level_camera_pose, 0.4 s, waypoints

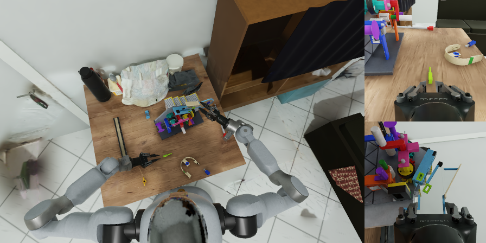R 95 1048 497, -81 -6 59, 11 -99 5, 60. L -159 1230 235, 82 50 28, 34 -4 -94, 20. Camera 1264, -1 93 36, 100 1 0
R524762374419494559511401505060 L460807309582550528534496406020

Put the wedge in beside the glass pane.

R523762374419494558511401505019 L470813312579552532535503407021
